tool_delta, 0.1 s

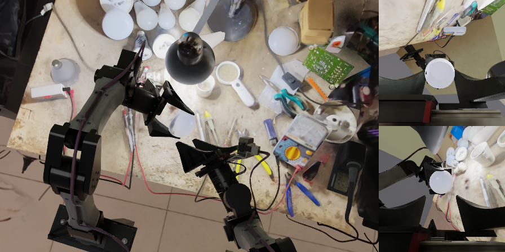R 5 1008 170, -45 1 89, 47 85 23, 86. L -16 1011 223, 86 45 -26, 48 -51 71, 72. Camera 1154, 0 98 21, 100 0 0

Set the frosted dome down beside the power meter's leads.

R503501494500501500501 L508498489504509507489
